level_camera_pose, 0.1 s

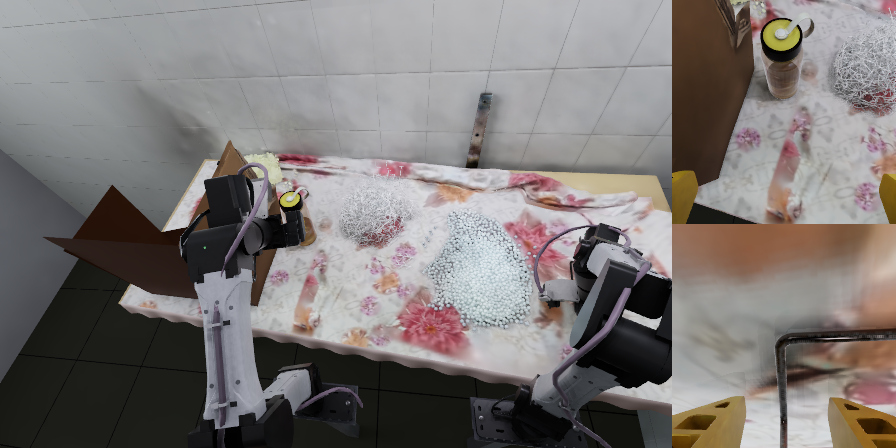R 459 844 302, 35 92 -14, 35 1 94, 41. L -230 538 408, -3 74 67, 100 0 4, 94. Camera 870, -14 79 59, 98 17 0
R615711325535592486535501594041 L442634352497574567600500504094

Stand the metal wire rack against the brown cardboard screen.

R616714324535592485535502594040
